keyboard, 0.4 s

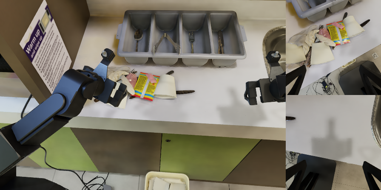R 344 607 405, -4 91 41, 100 1 9, 99. L -121 583 433, 34 78 52, 84 0 -54, 99. Camera 1650, -3 83 56, 100 4 0

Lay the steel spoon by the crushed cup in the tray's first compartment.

L> a1
